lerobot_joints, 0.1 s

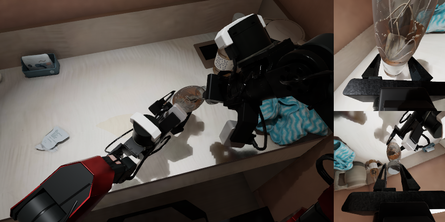R joints 22 101 -115 75 1 -142, 293 -201 234, 46 21 -86, 18 93 32, 31. L joints -57 139 -78 -54 4 23, 385 -159 90, 67 -73 -10, -68 -56 -47, 63. Camera 29 -45 654, 51 -10 -85, -20 -98 0
{"right_j1.pos": 22.4, "right_j2.pos": 101.2, "right_j3.pos": -115.1, "right_j4.pos": 75.4, "right_j5.pos": 1.2, "right_j6.pos": -142.5, "right_grip.pos": 31, "left_j1.pos": -57.2, "left_j2.pos": 138.9, "left_j3.pos": -78.2, "left_j4.pos": -53.7, "left_j5.pos": 4.5, "left_j6.pos": 22.8, "left_grip.pos": 62}

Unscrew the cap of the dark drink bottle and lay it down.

{"right_j1.pos": 21.3, "right_j2.pos": 98.9, "right_j3.pos": -103.4, "right_j4.pos": 75.5, "right_j5.pos": 1.9, "right_j6.pos": -146.3, "right_grip.pos": 0, "left_j1.pos": -55.4, "left_j2.pos": 137.3, "left_j3.pos": -81.1, "left_j4.pos": -45.7, "left_j5.pos": 2.4, "left_j6.pos": 10.9, "left_grip.pos": 22}
